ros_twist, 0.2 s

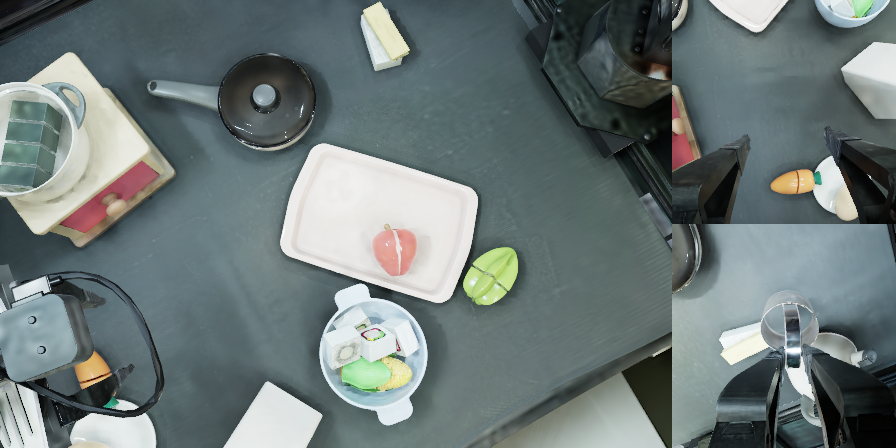R 272 -188 150, 0 0 -100, 88 -47 0, 11. L -21 193 178, -4 -53 -84, -100 9 0, 59. Camera -113 7 723, 15 -8 -98, -48 -88 0

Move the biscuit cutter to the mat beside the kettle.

right_twist: {linear: {x: 0.027, y: -0.020, z: -0.058}, angular: {x: 0.03, y: 0.00, z: -0.04}}
right_gripper: {position: 0.000}
left_twist: {linear: {x: 0.000, y: 0.000, z: 0.000}, angular: {x: 0.00, y: 0.00, z: 0.00}}
left_gripper: {position: 0.059}
